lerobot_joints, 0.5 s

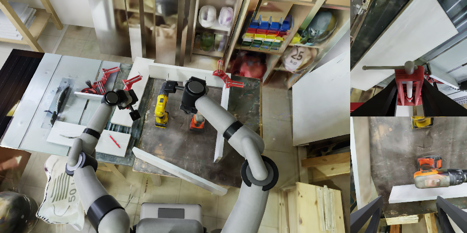R joints -106 26 -76 -77 31 58 -79, 482 -64 365, 2 7 -100, 96 -28 0, 71. L joints -56 34 -41 -69 -56 -36 -71, 605 248 148, 30 21 -93, -55 84 1, 29. Camera 43 -3 1172, 43 0 -90, 2 -100 2
{"right_j1.pos": -106.3, "right_j2.pos": 25.5, "right_j3.pos": -76.3, "right_j4.pos": -76.6, "right_j5.pos": 30.5, "right_j6.pos": 57.9, "right_j7.pos": -79.0, "right_grip.pos": 79, "left_j1.pos": -55.9, "left_j2.pos": 34.0, "left_j3.pos": -41.0, "left_j4.pos": -68.7, "left_j5.pos": -56.1, "left_j6.pos": -36.0, "left_j7.pos": -70.6, "left_grip.pos": 32}

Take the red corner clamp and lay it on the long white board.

{"right_j1.pos": -106.3, "right_j2.pos": 25.5, "right_j3.pos": -76.3, "right_j4.pos": -76.5, "right_j5.pos": 30.5, "right_j6.pos": 57.9, "right_j7.pos": -79.0, "right_grip.pos": 80, "left_j1.pos": -50.6, "left_j2.pos": 29.0, "left_j3.pos": -40.3, "left_j4.pos": -62.3, "left_j5.pos": -65.4, "left_j6.pos": -34.7, "left_j7.pos": -63.2, "left_grip.pos": 0}
